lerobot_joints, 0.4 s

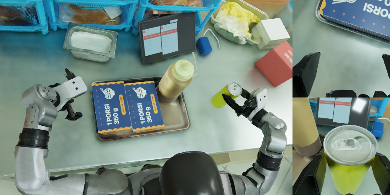R joints -6 -63 -44 -12 46 56 51, 293 -274 150, 81 47 -36, 50 -86 1, 53. L joints -67 98 -48 4 -44 32 -78, 270 233 100, 21 -48 -85, -91 -41 1, 81. Camera -3 194 849, 36 -23 -91, -7 -97 22
{"right_j1.pos": -5.6, "right_j2.pos": -62.5, "right_j3.pos": -43.7, "right_j4.pos": -12.0, "right_j5.pos": 46.4, "right_j6.pos": 56.1, "right_j7.pos": 50.5, "right_grip.pos": 65, "left_j1.pos": -67.5, "left_j2.pos": 97.6, "left_j3.pos": -47.9, "left_j4.pos": 3.5, "left_j5.pos": -43.8, "left_j6.pos": 31.7, "left_j7.pos": -77.5, "left_grip.pos": 100}

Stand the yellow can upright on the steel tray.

{"right_j1.pos": -6.5, "right_j2.pos": -60.2, "right_j3.pos": -42.7, "right_j4.pos": -22.7, "right_j5.pos": 52.8, "right_j6.pos": 60.9, "right_j7.pos": 48.7, "right_grip.pos": 49, "left_j1.pos": -67.5, "left_j2.pos": 97.6, "left_j3.pos": -47.9, "left_j4.pos": 3.5, "left_j5.pos": -43.8, "left_j6.pos": 31.7, "left_j7.pos": -77.5, "left_grip.pos": 100}
